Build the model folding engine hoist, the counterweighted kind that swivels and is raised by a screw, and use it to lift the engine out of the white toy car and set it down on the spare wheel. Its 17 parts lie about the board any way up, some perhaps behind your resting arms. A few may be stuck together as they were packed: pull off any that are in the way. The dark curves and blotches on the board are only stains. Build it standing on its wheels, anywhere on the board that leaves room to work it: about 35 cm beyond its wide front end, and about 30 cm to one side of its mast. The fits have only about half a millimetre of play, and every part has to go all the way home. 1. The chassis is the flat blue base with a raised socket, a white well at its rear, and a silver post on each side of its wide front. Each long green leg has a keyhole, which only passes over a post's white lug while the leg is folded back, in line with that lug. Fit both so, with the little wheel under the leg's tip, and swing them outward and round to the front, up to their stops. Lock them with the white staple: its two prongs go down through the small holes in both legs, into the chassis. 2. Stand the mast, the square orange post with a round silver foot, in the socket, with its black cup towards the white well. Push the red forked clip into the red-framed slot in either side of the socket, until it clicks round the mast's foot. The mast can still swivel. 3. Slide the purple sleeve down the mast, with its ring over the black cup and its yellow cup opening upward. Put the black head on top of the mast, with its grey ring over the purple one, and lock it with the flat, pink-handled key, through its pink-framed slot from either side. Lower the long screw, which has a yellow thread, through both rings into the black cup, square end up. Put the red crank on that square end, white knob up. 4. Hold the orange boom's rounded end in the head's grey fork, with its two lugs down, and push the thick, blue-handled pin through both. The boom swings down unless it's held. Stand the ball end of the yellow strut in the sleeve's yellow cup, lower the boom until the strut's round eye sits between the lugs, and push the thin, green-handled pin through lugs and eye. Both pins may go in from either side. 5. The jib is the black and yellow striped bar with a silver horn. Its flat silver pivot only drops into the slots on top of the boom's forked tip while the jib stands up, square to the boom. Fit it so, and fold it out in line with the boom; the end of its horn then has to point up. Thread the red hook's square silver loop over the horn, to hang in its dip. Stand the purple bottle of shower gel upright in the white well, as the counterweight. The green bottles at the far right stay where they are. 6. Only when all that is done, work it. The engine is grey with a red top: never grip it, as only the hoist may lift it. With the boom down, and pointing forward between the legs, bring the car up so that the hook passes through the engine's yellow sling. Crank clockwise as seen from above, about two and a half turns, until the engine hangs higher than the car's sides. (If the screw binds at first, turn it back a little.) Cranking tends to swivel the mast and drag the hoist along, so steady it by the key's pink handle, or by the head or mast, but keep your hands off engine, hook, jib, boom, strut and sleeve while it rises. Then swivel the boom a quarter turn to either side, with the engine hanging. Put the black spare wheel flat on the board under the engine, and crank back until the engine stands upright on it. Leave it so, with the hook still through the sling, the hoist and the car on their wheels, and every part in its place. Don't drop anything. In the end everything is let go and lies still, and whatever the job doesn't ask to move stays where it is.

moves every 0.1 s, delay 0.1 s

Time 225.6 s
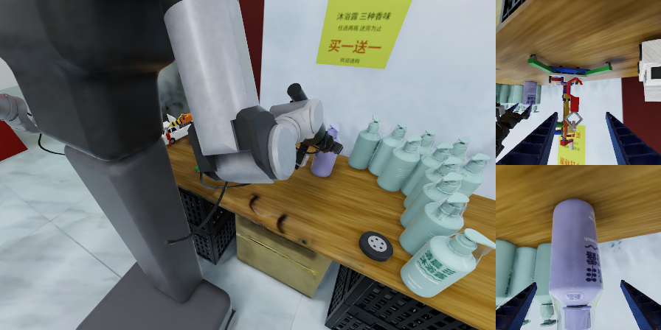C540 R572613409550573548431499573102e503550315 L408613424576554535456503590059e346534349

R503504501
hold
hold
hold
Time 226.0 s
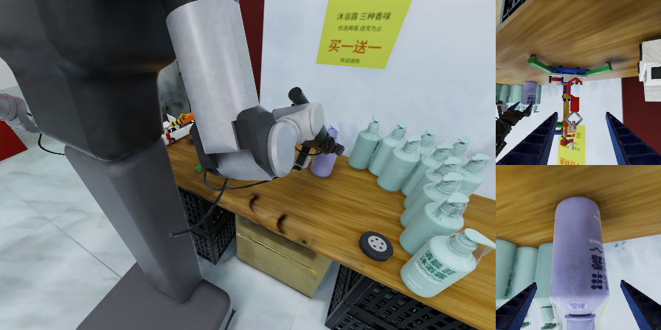C540 R572614410550573547432499573102e503551317 L408613424576554535456503590059e346534349

hold
R504507504501500500500
R508513508502500499500
R511518510
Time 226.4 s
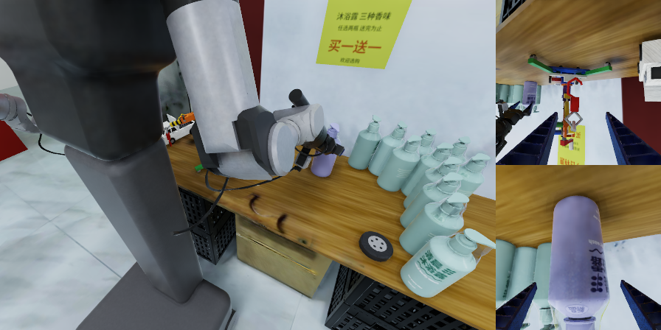C540 R575617412551571549432499573102e504551320 L408613424576554535456503590059e345534350

R512520511
R511515510
R508511507
R504506503500500500460
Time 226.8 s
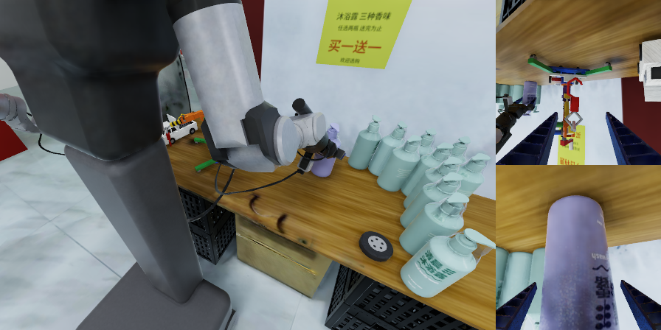C540 R578622415551571549432499573102e506551325 L408613424576554535456503590059e345534350

R502502500500500500460
R501500500500500500460
R500500500500500500460
R500500500500500500460
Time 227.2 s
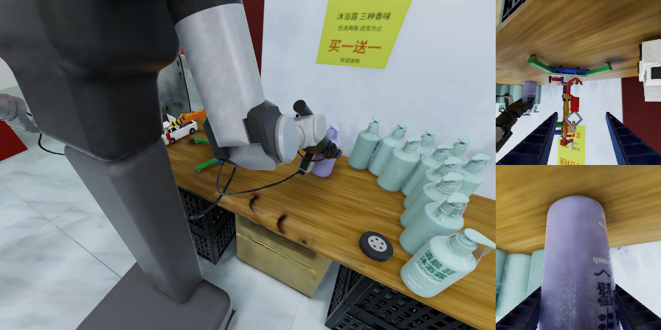C540 R578623415551571549432499573075e506551326 L408613424576554535456503590059e345534349

R500500500500500500460
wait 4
R500490500 L500496505507502503500
R500481501 L501491510514504506500
R488475513500495500490 L502484517523506509500
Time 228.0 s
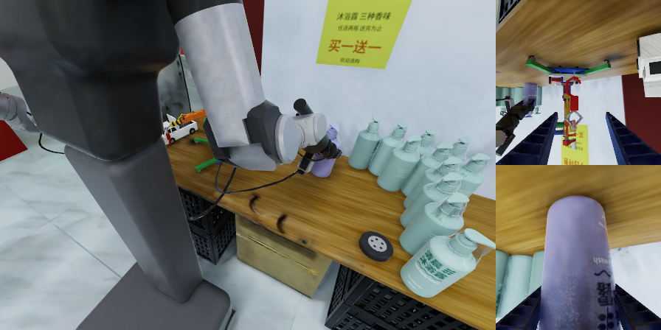C540 R578622413550573547433499574075e507551325 L408612426575554538459492591059e346534348

R475471526500489501490 L502480521530509512500
R463476532499485502490 L503478523532510514500e506500494
R460479533499484501490 L503478523533510514500e505500496
R457481532500483500490e501500503 L506478521533510514500
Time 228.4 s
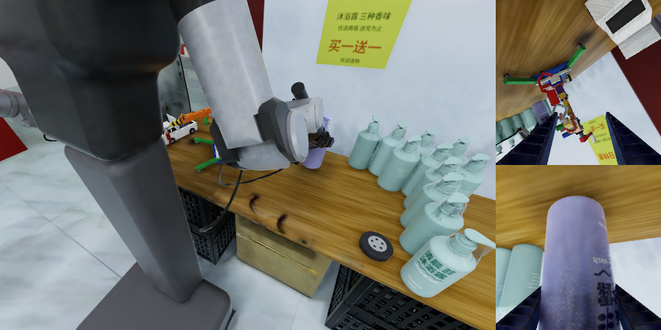C540 R564615422538577552421498561075e509550323 L410603434572547551480444580059e350534346

R455479532501482500490e498501503 L507479522533510514500
R454481529502483499490 L509478523533510515500
R453481527504482498490 L511477523532510516500e500505506
R452482526504481498490 L517476523531511517500e493503510
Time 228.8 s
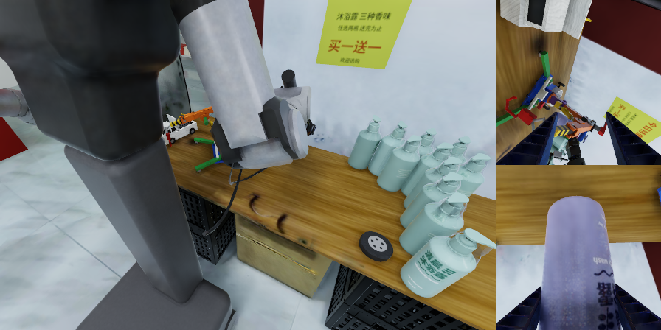C540 R543609433522576561407498536075e511549323 L413594445570536562511409540059e353537346

R451484524504480498490 L522476523530511518500
R450486525504479498490 L528478520522508517500
R451486527505479499490e505499509 L530481516515504515500e481499518
R451489527505478499490e506499514 L530484509508503511500e484500517
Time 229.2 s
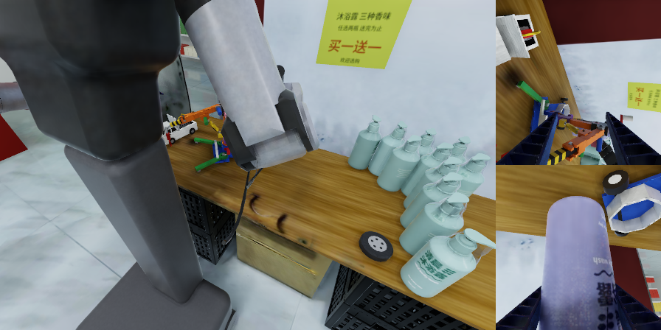C540 R525607440506574567401499510075e514548325 L422587452567535565535407513059e354539349

R451492527505478500490 L528490503502501508500
R460500522504481499490 L530494503497500508500
R468506519503484499490 L534496503494499508500e550523497
R483506511502491499490 L544500509493508513500e537531532
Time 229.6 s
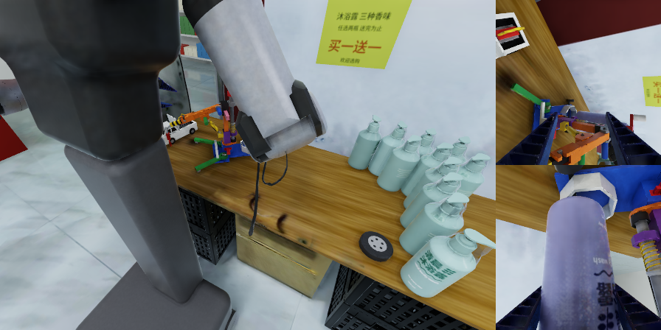C540 R507609448487572569402499483075e518547330 L433586453562546563548414517059e360545356

R495502507e496503505 L556507509491519517500
R501500505e494504502 L554509514493527517500
R499499504 L547514513493532516500e501511615
R500497503 L537518515494534515500e502493616
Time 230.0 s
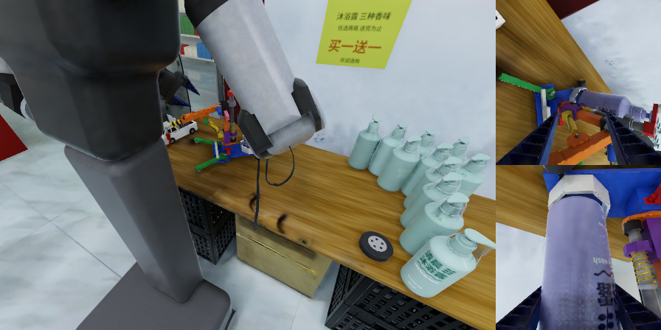C540 R506611448486572568402500480075e518547333 L456592456566570526573431500059e372552389

R499495504 L532519515494536514500
R499494505 L528520513494534512500
R499494505 L524519514495531511500
R500494505 L517516510496523509500
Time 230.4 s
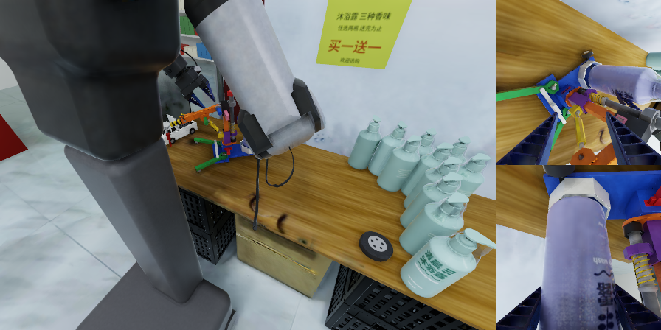C540 R506611448486572568402500480075e518547332 L467599460559580493575441470059e379546419

R500494505 L512511509497517507500
R500495504 L506507502497509504500
R499496503 L503501500
R499497502
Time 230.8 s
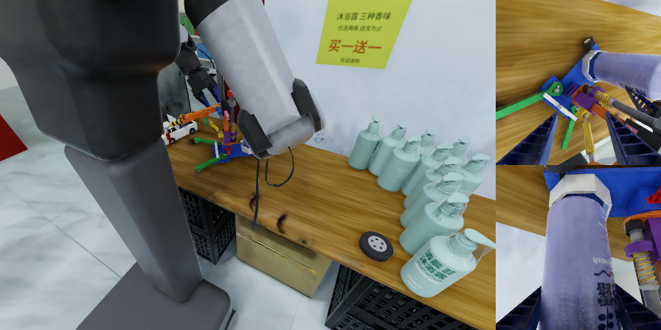C540 R506611449486571569402500480075e518547333 L470602463553583483574445461059e390539430

R499498501
hold
hold
hold
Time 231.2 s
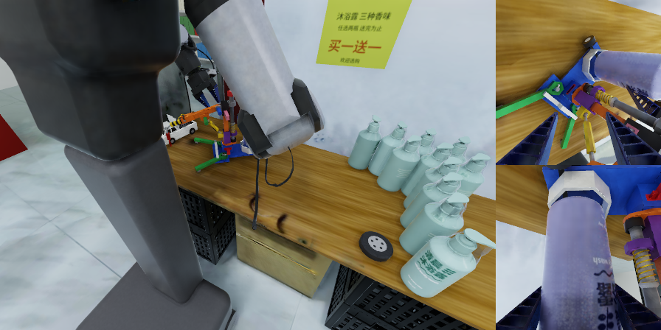C540 R506610449486571569402500480075e517547333 L470602462553583482574445461059e390539430

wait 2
R498499502498501501490
R495499503497501501490
R495498503
R498499501
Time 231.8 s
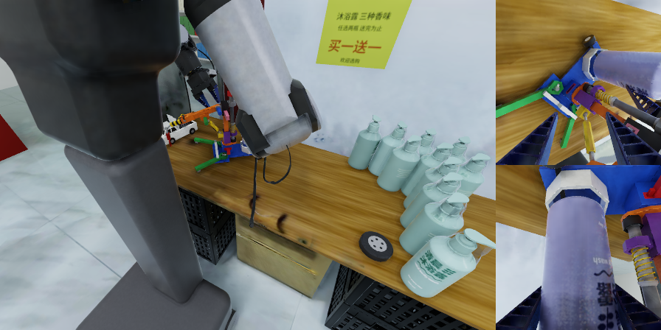C540 R505609450486572568402499481075e517547334 L470602462553583482574445461059e390539430

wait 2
R501502499
R501503498499501500490
R501503498
R500502499
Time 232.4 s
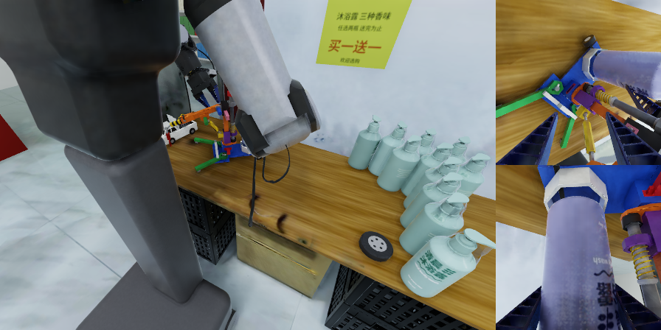C540 R505610450487572568402499482075e516548334 L470602462553583482574445461059e390539430

R499502499
R499502499
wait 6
R500500499501501500490
hold
R500501500
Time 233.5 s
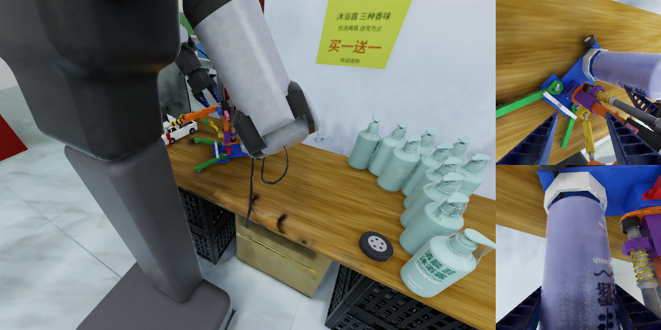C540 R505611449487572568402499483075e516548334 L470602462553583482574445461059e390539430

R500501502
R500503501
R500504500
R499503500
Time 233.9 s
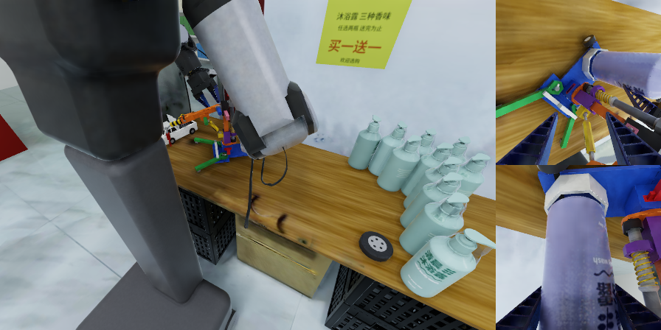C540 R505612450487572568401499483075e515548333 L470602462553583482574445461059e390539430

R499503500
R499503501
R499503501
R499504500
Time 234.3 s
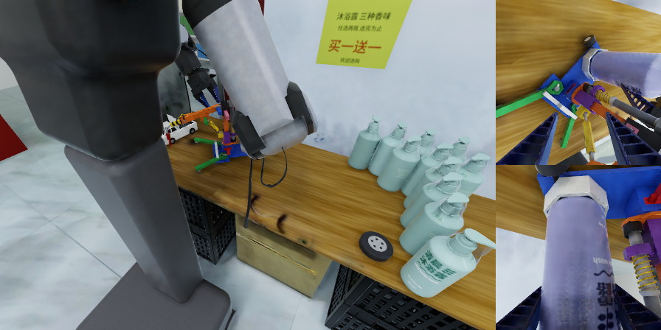C540 R505613450487572568401499483074e515548334 L470602462553583482574445461059e390539430

R499506500
R500507500
R500507500
R499507500
